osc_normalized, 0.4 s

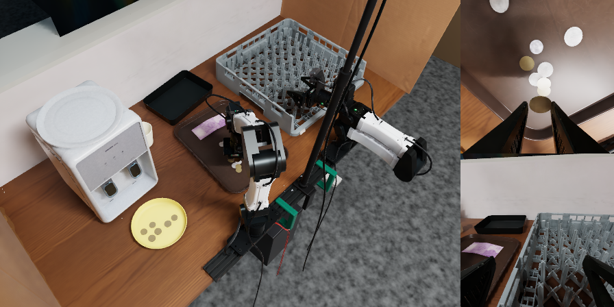R 242 -233 188, 99 11 -8, 11 -99 -2, 93. L 223 103 72, 11 -9 -99, -68 -73 -1, 25. Camera -302 672 1134, 42 -42 -80, -70 -71 1

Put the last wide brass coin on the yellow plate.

[0.000, 0.000, 0.000, 0.000, 0.000, 0.000, -1.00, 0.037, 0.294, 0.017, 0.026, 0.002, 0.008, 0.56]
